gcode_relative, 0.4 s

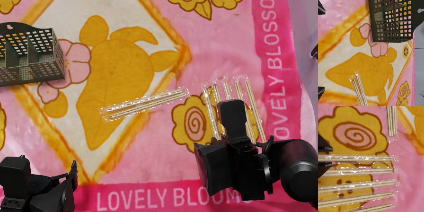R 390 -151 28, 45 9 -89, 18 -98 0, 15. L 354 229 93, 78 -13 -61, -13 -99 3, 105. Camera 206 -1 952, 29 -1 -96, -3 -100 0

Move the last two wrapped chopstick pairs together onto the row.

T1 G91 G1 X0.1 Y0.0 Z34.5 A0.0 B0.0 C0.0 S14.9
